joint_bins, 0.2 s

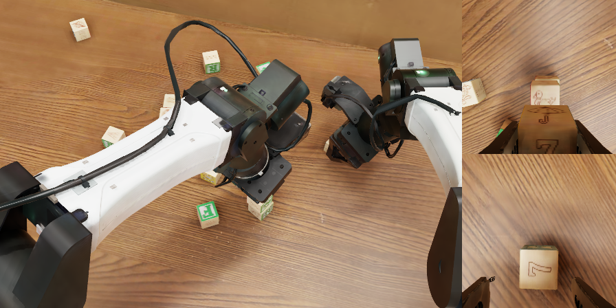R joints 14 138 117 -54 -18 -43, 502 -71 48, 18 36 -92, 87 -50 -3, 58. L joints -29 106 86 -54 0 0, 362 51 124, 24 -14 -96, -49 -87 1, 30. Camera 2 10 819, 49 11 -87, 23 -97 0

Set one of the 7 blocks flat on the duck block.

127 130 125 133 128 127 152 128 131 127 131 128 128 47
